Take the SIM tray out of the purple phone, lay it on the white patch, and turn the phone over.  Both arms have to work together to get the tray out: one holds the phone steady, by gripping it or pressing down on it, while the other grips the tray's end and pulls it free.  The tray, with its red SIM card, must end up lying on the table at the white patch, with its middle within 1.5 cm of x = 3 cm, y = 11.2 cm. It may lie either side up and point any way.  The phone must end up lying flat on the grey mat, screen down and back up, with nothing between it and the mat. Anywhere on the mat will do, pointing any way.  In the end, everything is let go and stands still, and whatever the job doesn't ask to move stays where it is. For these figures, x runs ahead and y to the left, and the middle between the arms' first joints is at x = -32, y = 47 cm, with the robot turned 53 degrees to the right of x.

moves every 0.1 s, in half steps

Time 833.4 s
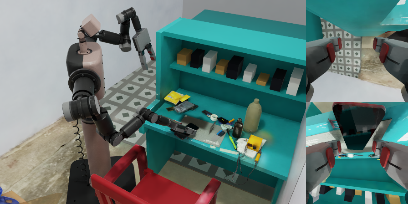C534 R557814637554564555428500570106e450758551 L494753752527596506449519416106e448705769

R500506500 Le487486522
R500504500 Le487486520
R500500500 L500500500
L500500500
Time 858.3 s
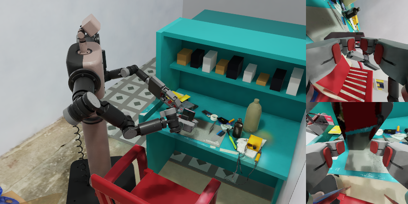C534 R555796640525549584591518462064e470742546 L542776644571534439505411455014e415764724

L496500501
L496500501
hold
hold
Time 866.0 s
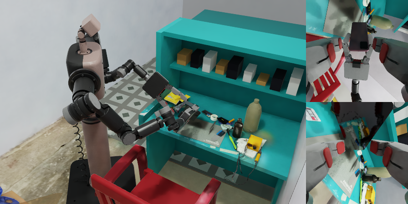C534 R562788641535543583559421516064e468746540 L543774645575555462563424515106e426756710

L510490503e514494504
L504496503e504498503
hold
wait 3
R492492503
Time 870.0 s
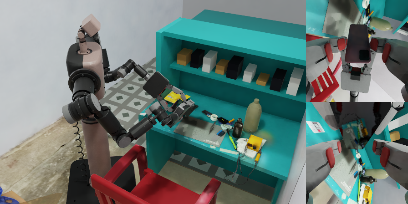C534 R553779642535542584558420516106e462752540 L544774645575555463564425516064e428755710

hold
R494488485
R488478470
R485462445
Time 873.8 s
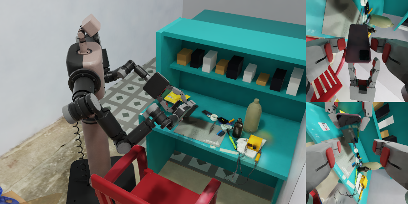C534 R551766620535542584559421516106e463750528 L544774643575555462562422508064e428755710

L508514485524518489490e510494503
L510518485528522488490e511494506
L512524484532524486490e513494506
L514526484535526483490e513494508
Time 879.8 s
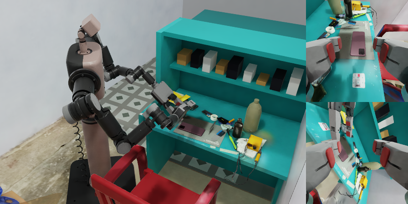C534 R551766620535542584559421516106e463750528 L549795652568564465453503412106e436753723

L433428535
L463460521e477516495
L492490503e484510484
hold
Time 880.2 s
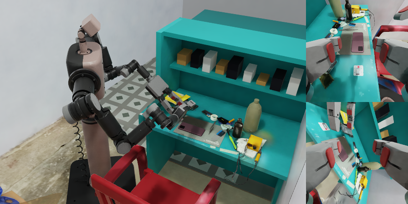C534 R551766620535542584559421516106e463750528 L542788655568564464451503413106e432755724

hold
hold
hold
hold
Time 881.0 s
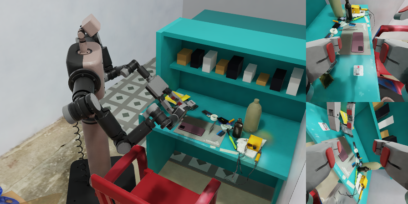C534 R551766620535542584559421516106e463750528 L542788655568564464451503413106e432755724

hold
hold
hold
hold
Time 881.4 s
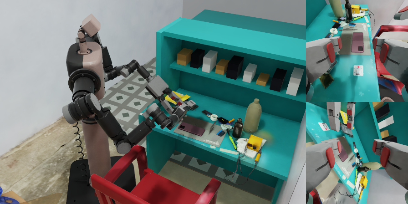C534 R551766620535542584559421516106e463750528 L542788655568564464451503413106e432755724

done
